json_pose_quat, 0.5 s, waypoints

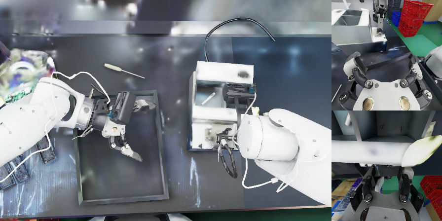R 379 -236 119, 12 1 -99, -6 -100 -2, 64. L 399 -36 117, -28 -94 -19, -96 27 7, 120. Camera 285 3 958, 20 -9 -98, -4 -100 9
{"right": {"position": [0.379, -0.236, 0.119], "rotation": [0.007, -0.998, 0.033, -0.062], "gripper": 0.064}, "left": {"position": [0.399, -0.036, 0.117], "rotation": [0.525, 0.483, -0.601, 0.360], "gripper": 0.120}}

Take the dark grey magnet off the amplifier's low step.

{"right": {"position": [0.380, -0.235, 0.093], "rotation": [0.002, -0.998, 0.034, -0.061]}, "left": {"position": [0.399, -0.036, 0.118], "rotation": [0.526, 0.483, -0.601, 0.360]}}
